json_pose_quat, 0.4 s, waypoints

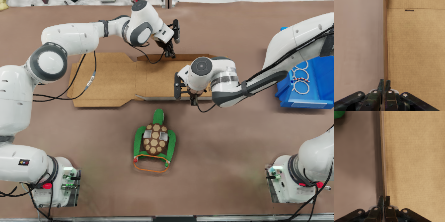R 353 -108 48, 11 -2 -99, 99 -1 11, 3. L 600 -14 43, -8 -39 -92, -100 1 9, 3. Camera -96 21 1036, 36 0 -93, -1 -100 0
{"right": {"position": [0.353, -0.108, 0.048], "rotation": [0.046, 0.711, 0.700, 0.034], "gripper": 0.003}, "left": {"position": [0.600, -0.014, 0.043], "rotation": [0.172, 0.696, -0.689, 0.110], "gripper": 0.003}}

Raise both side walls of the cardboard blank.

{"right": {"position": [0.338, -0.073, 0.048], "rotation": [-0.004, 0.726, 0.688, -0.001], "gripper": 0.000}, "left": {"position": [0.576, 0.011, 0.045], "rotation": [0.140, 0.677, -0.710, 0.131], "gripper": 0.000}}
